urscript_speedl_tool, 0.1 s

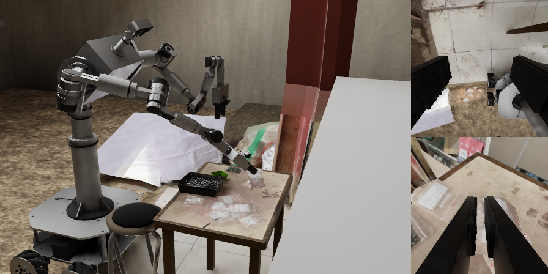R 213 791 1732, 70 67 26, 35 -1 -94, 8. L 80 680 2220, -1 100 -2, -38 -2 -93, 72. Camera 848, 0 34 94, 100 0 0

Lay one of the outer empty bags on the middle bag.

speedl(in_tool([-0.034, -0.031, 0.027, 0.00, 0.00, 0.00]), a=5) # right
rq_move(255) # right
speedl(in_tool([0.000, 0.000, 0.000, 0.00, 0.00, 0.00]), a=5) # left
rq_move(1) # left
